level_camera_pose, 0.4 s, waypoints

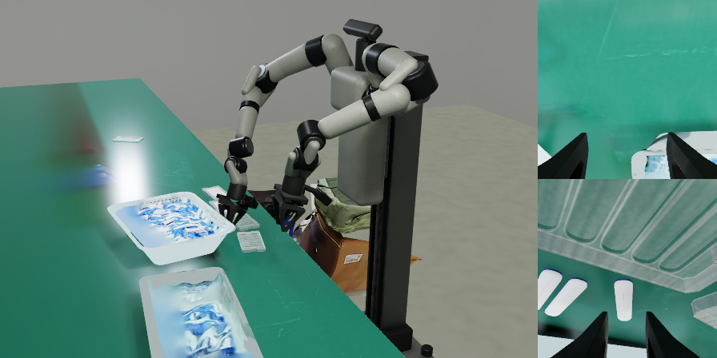R -128 819 1816, -25 89 -37, 82 0 -58, 22. L 36 679 1518, -25 97 -8, 26 -1 -97, 47. Camera 839, 0 34 94, 100 0 0
R468705704475589463582500442022 L509670629475597492526499403047

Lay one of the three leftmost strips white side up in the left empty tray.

R468707704474589463582500442023 L509670629475597492526499404048
